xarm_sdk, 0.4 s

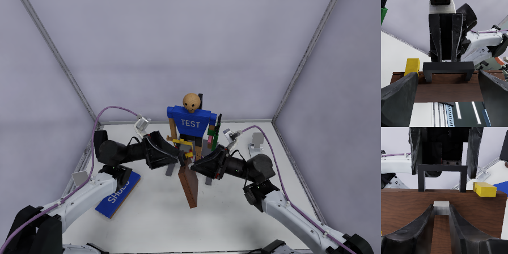R 234 -38 333, 26 94 21, 79 -8 -61, 20. L 259 26 355, 7 -97 21, -77 8 63, 77. Camera -79 -18 836, 69 -1 -72, -2 -100 0
right.set_servo_cartesian([233.5, -38.3, 332.5, -71.5, -49.7, -29.6])
right.set_gripper_position(186)
left.set_servo_cartesian([259.2, 26.4, 355.0, 71.2, -48.3, 18.3])
left.set_gripper_position(727)

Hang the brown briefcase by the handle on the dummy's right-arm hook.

right.set_gripper_position(76)
left.set_servo_cartesian([260.4, 15.5, 357.8, 70.8, -49.3, 18.9])
left.set_gripper_position(721)
